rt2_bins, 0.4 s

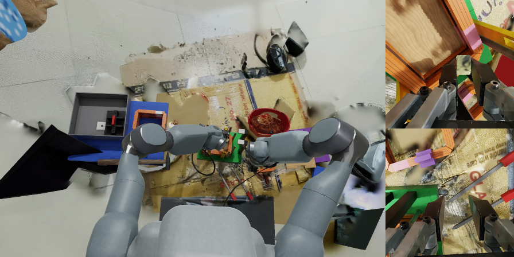R 374 -237 149, 0 -1 -100, -100 5 -1, 29. L 514 -128 99, 27 -30 -91, 79 -48 39, 15. Camera 71 31 1518, 33 1 -95, 6 -100 1

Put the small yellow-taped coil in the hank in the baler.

0 128 128 128 128 128 128 179 128 129 108 126 127 126 255
